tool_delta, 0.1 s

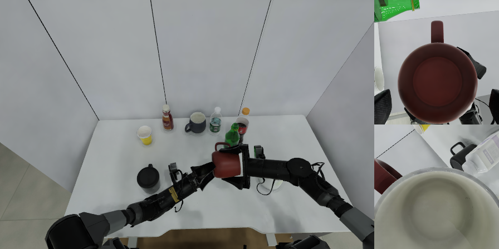R 116 595 304, -88 36 30, 9 76 -64, 93. L 67 603 284, 86 -17 48, -10 -98 -16, 99. Camera 844, -2 78 63, 100 2 0

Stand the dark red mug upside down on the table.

R495495497502499500487 L503496518499502501501
